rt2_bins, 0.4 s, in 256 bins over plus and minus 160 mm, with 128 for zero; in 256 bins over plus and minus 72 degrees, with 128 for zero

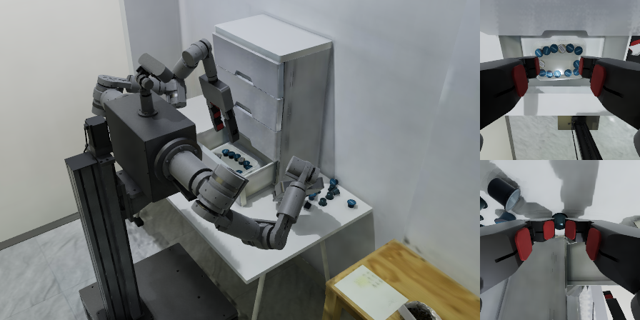R 564 -101 23, 29 60 -74, -90 44 1, 7. L 468 227 231, 22 0 -97, -5 -100 -2, 106. Camera -550 -1267 1316, 49 67 -56, 81 -59 0

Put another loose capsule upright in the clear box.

0 122 122 143 127 129 129 255 128 128 128 128 128 128 0
